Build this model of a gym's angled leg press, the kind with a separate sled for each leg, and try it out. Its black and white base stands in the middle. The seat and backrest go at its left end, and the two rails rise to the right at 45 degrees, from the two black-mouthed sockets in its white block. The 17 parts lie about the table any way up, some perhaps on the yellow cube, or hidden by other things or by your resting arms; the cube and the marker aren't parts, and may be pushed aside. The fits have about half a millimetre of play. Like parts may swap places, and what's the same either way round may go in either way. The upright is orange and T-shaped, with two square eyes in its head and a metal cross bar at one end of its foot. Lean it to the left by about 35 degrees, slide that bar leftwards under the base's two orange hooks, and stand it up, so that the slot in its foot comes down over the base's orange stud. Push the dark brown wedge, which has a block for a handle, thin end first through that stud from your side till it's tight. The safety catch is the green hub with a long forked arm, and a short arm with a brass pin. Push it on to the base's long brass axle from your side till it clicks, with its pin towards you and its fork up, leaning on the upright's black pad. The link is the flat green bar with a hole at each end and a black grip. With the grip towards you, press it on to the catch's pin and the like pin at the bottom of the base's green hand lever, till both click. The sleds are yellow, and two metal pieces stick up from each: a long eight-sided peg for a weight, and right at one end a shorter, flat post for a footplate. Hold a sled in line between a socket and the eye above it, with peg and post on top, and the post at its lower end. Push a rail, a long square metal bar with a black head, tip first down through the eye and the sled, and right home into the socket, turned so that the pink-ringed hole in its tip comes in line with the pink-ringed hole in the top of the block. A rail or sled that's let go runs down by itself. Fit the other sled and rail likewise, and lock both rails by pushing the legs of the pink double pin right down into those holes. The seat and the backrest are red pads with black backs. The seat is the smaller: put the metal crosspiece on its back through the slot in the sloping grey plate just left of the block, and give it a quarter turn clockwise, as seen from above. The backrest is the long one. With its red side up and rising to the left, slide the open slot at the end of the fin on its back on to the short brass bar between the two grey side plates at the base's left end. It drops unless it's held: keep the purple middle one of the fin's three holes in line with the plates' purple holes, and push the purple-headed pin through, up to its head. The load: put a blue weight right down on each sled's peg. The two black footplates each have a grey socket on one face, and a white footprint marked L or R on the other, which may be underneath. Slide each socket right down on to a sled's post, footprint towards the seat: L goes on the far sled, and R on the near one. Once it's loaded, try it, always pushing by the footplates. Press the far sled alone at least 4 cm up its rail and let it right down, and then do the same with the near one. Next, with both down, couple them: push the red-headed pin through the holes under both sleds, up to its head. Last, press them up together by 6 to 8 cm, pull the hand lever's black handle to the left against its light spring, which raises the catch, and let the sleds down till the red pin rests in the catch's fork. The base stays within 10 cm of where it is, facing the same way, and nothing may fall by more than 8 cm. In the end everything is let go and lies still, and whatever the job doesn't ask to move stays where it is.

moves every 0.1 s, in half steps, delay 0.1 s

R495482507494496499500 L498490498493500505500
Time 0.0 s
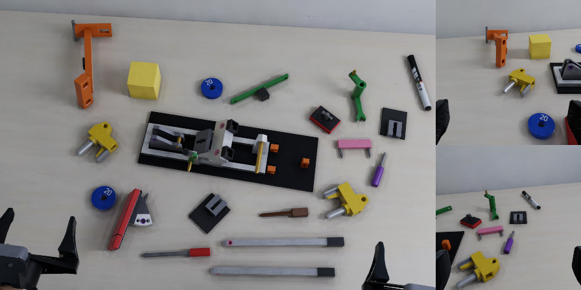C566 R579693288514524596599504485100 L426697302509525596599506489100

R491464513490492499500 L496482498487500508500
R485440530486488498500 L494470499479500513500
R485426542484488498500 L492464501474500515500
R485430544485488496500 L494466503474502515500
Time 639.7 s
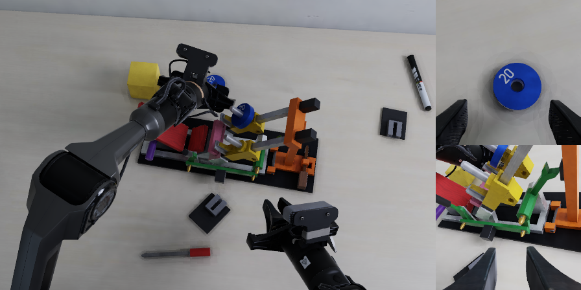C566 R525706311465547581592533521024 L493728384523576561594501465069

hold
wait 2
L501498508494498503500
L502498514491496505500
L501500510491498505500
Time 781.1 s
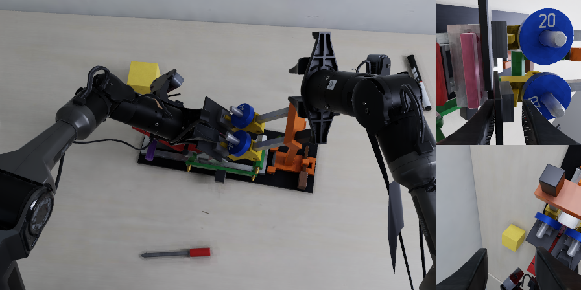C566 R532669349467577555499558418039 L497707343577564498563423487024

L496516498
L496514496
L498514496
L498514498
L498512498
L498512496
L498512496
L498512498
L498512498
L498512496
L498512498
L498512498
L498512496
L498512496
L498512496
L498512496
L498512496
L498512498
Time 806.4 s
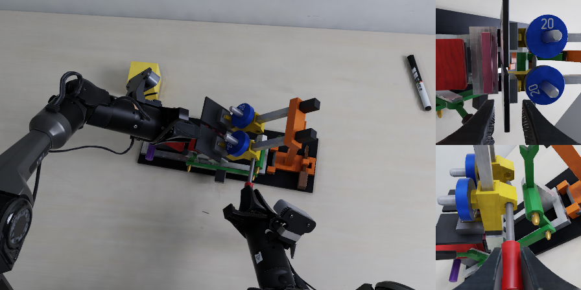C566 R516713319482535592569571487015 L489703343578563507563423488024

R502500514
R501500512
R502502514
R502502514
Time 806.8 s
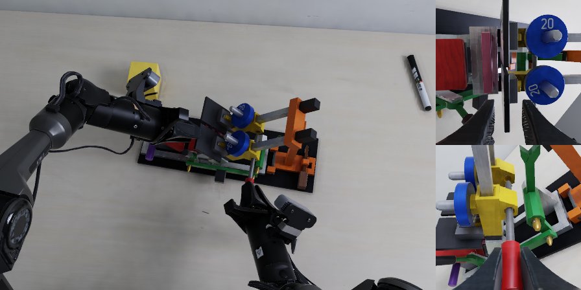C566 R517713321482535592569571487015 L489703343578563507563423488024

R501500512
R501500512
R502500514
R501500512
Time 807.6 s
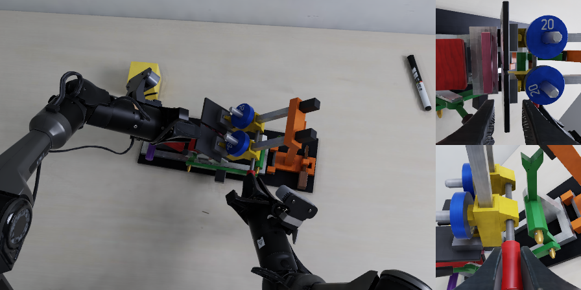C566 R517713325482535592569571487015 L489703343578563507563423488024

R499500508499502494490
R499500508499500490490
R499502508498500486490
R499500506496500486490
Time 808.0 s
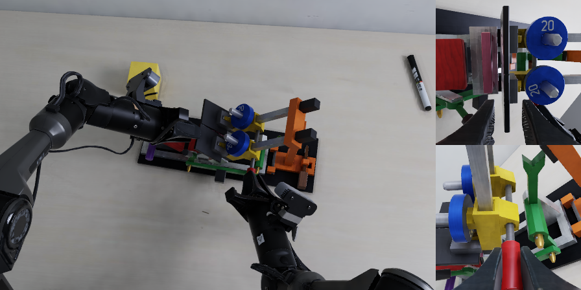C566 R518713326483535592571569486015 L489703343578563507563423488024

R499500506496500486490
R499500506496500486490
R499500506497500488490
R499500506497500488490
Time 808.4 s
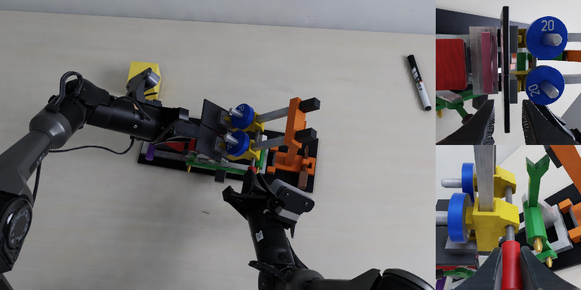C566 R518713327485537592576564486015 L489703343578563507563423488024

R500500500500500500490
R500500500500500500490
hold
hold
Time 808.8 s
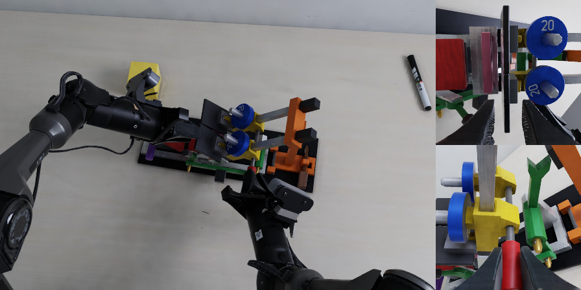C566 R518713327486538591577562486015 L489703343578563507563423488024

hold
R500502498
R499502494
R499502494500498498490
R499502494500498496490
R500502498499500494490
R500502500497500490490
R500500502497500488490
R498500504497500490490
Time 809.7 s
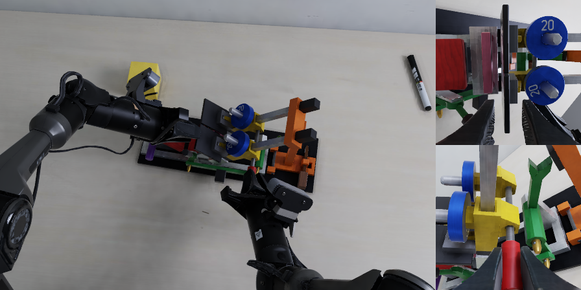C566 R518713327487539591579560486015 L489703343578563507563423488024

R500500504497500490490
R501500506497500490490
R499500508497500490490
R499500508497500490490
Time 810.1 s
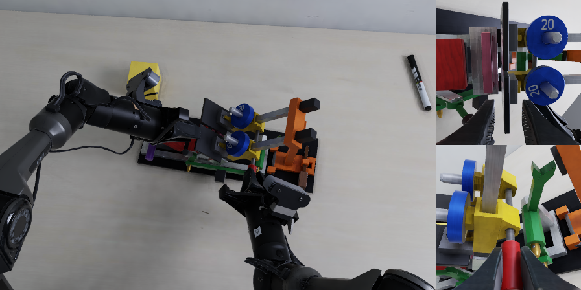C566 R518713328489540591582555486015 L489703343578563507563423488024

R499498508497500492490
R499498508497500492490
R499498512497500494490
R500498514
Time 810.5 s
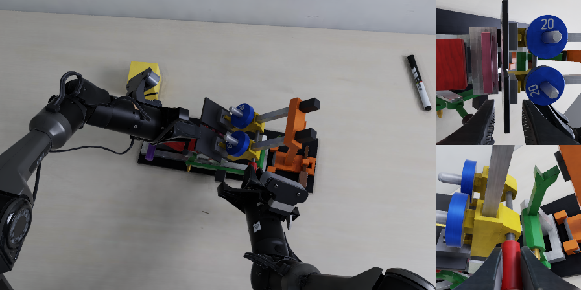C566 R518713329491541591585551486015 L489703343578563507563423488024

R499500510
R499500510
R501500512
R502500516
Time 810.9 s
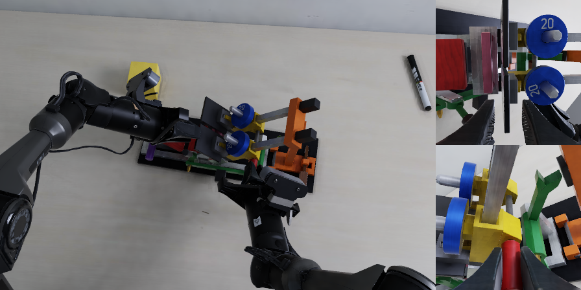C566 R518713331491542590585550485015 L489703343578563507563423488024

R502500516
R502500514
R500500500
hold
R500500500
hold
R500500496 L501500508
R501500490 L502500518
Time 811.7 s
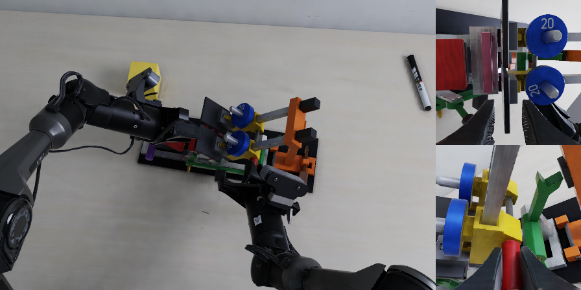C566 R518713331491542590585550485015 L489703343578563507563423488024

R501500492498500500514 L503502524
R501500492500500500511 L501510524
R505490475500500500508 L500514520494500503494
R507480455 L500514518494500503494
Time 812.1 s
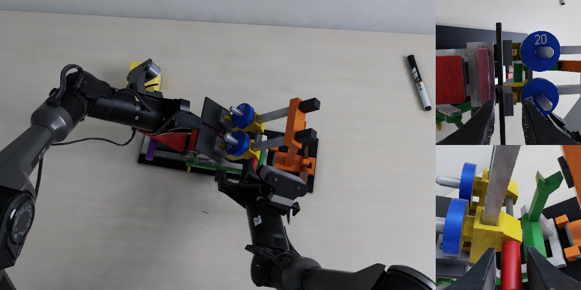C566 R518713331491542590585550485025 L489701347578562509563423486023

R502472445 L499512510
R497468444498502502500 L498512502
R471468459497502506500 L500512496
R448470472493502513500 L500512496
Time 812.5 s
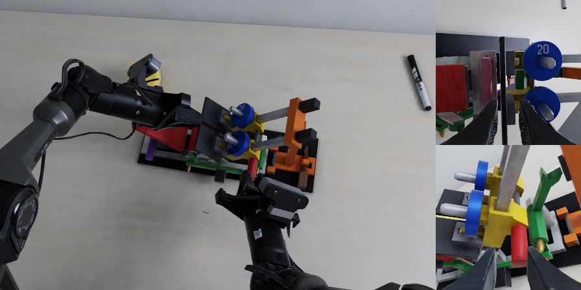C566 R516709324489542590585551486025 L489702350577563509563424487019

R450476486495502513500 L499512494
R446484502493504513474 L499512494
R447496512491504511474 L499512494
R448504516491504509488 L499512494
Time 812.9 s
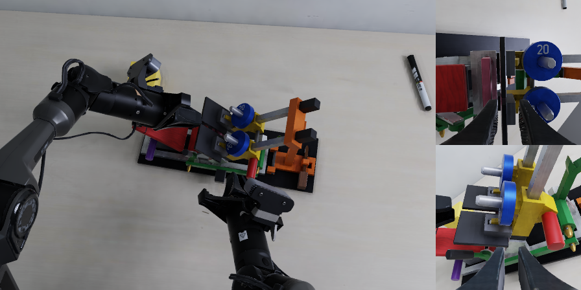C566 R508704323487543590581557484006 L489702350577563509563424487019

R461510509493504505500 L499512494
R468510506493504505500 L500510496
R472510505493502505500 L500508498
R472510505493502507500 L500504498
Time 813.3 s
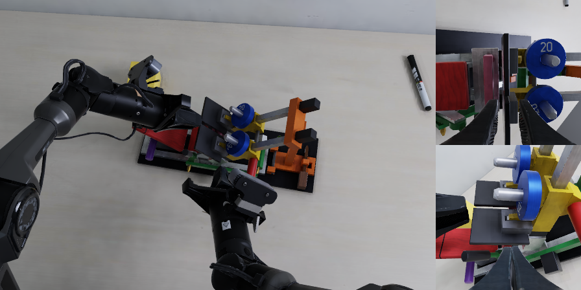C566 R502704326488544589578559481000 L489703349577563508563424488019

R474510503495502507500
R478508503495502505500
R486508500
R484508500
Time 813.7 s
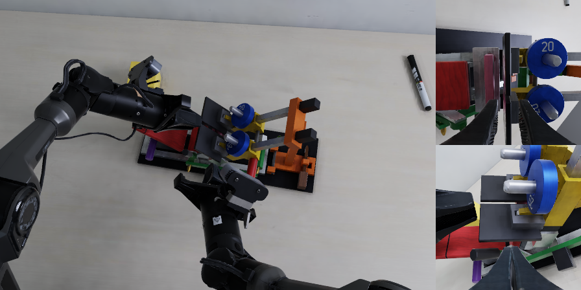C566 R498705327488545588576561479000 L489703349577563507563424488019

R482508500496500504500
R480508500495500505500
R486508498495500505500
R490508497
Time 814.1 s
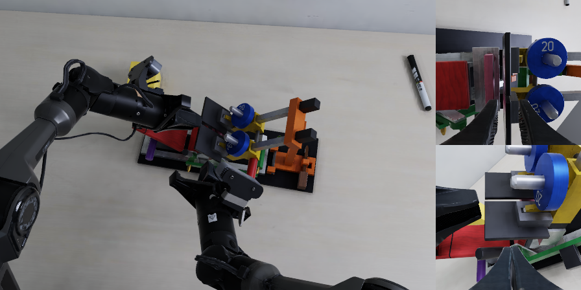C566 R496705328488546588575562478000 L489703349577563507563424488019

R494508497
R496506496
R498506496
R498506496
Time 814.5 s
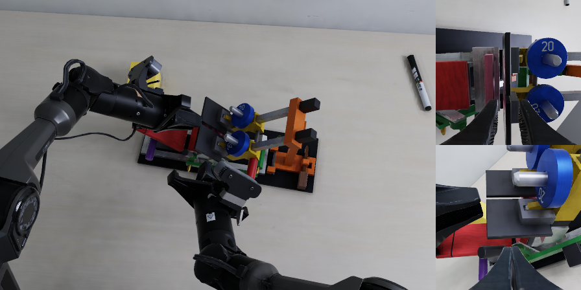C566 R495705328487546588575563478000 L489703349577563507563424488019

R498506496
R498506496
R498506496
R498506496
R498506496
R498504496
R498502498
hold
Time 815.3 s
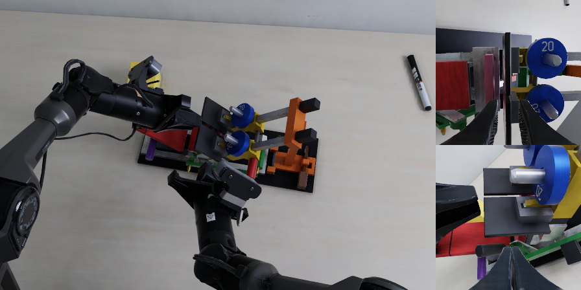C566 R495706328487547587575563477000 L489703349577563507563424488019

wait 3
L512510501498504500500
L524520499494506501500
L536528500492510501500
L540526497492510501500
L532520496494508501500
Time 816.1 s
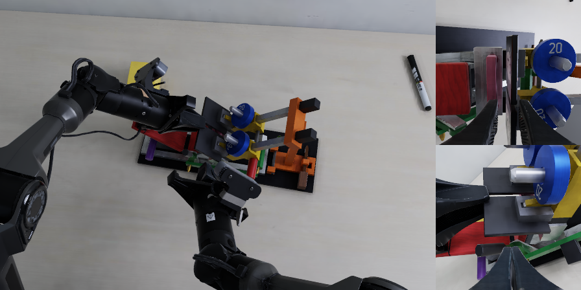C566 R495706328487547587575563477000 L492707349577563503563423489019

L528516497496508500500
L524512499498506500500
L522510501498506500500
L520510500
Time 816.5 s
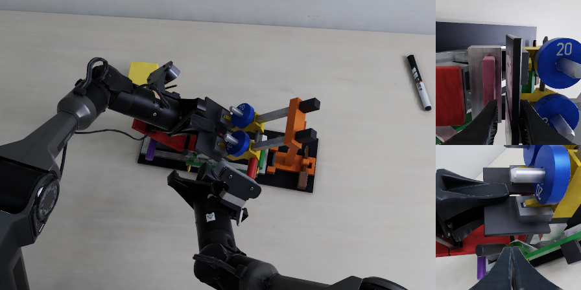C566 R495706328487547587575563477000 L496710349577564498563423490019

L520508500
L518508498
L518508500
L519506504
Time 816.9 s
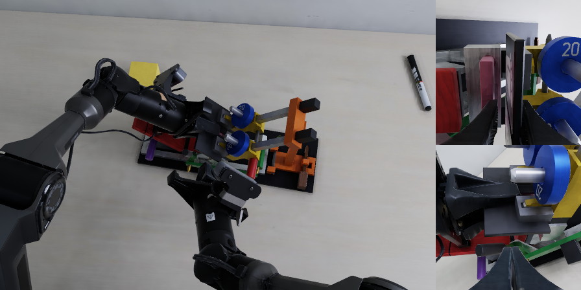C566 R495706328487547587575563477000 L498712348577564495563423490019

L515504506
L511500509
L509496509
L507496509
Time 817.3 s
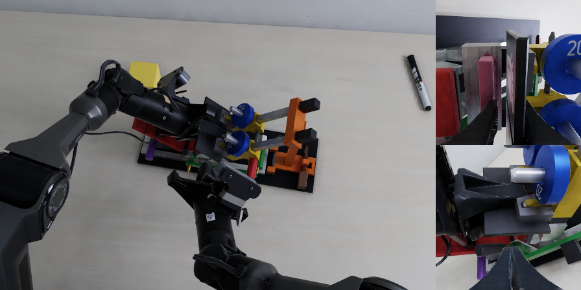C566 R495706328487547587575563477000 L499713347576564495564424489019

L507496509
L507496509
L507496509
L507496509
L507496507
L505496505
L504496502
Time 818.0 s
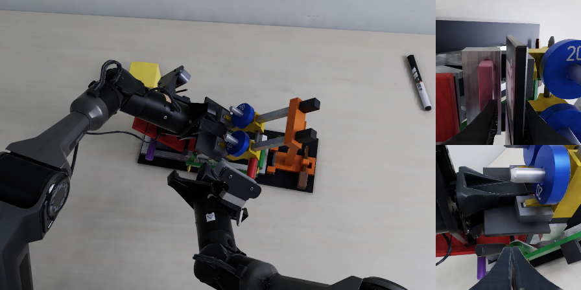C566 R495706328487547587575563477000 L500713348577564496564424490019

L502496500
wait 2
L504492498
L507488495502502498500
L507486495
L507482495504502496500
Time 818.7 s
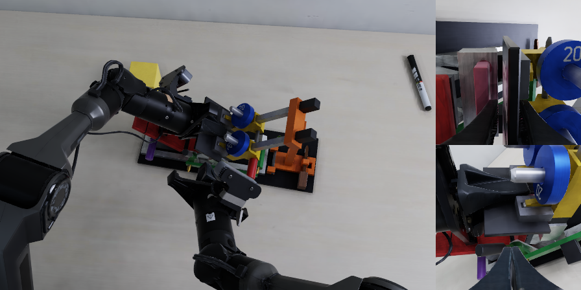C566 R495706328487547587575563477000 L501713348577564496563423489019

L509478495
L507478495
L509476493
L511474495
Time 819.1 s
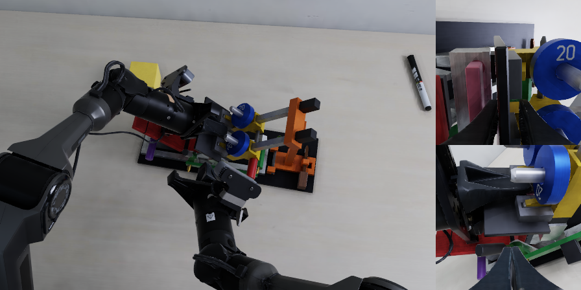C566 R495706328487547587575563477000 L502712348577563496562423489019

L513472494
L517468492
L521464491
L523464491504502496500
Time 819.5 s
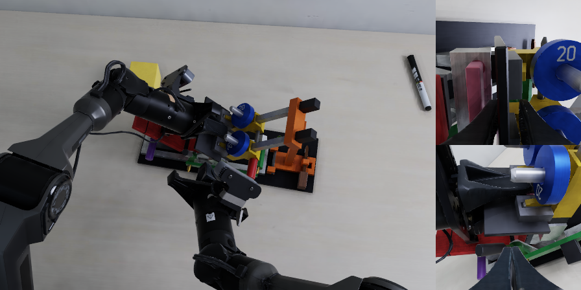C566 R495706328487547587575563477000 L502712348577564496563423490019

L527460491504502496500
L529456491505504495500
L531454490505504493500
L535450488505504493500
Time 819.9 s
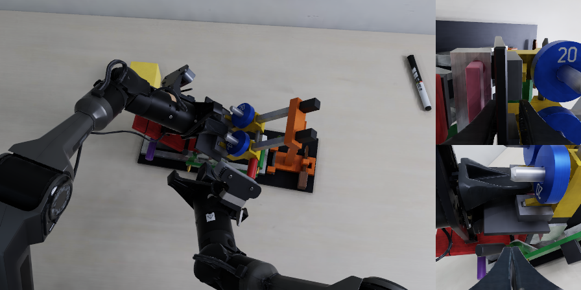C566 R495706328487547587575563477000 L502712348576565496565424490019

L537448488505504491500
L535448488505504491500
L533450488503504494500
L533448488503502494500
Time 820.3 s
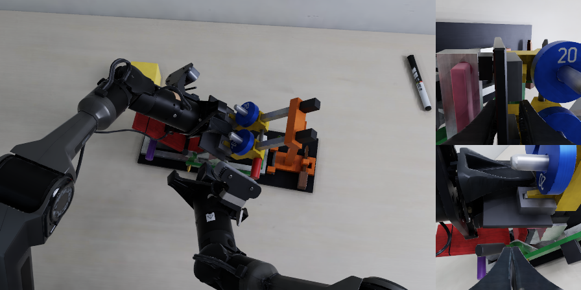C566 R495706328487547587575563477000 L504710348576565497565424489019

L533448488503502494500
L535446488505504491500
L535446488505504491500
L533450488505504491500
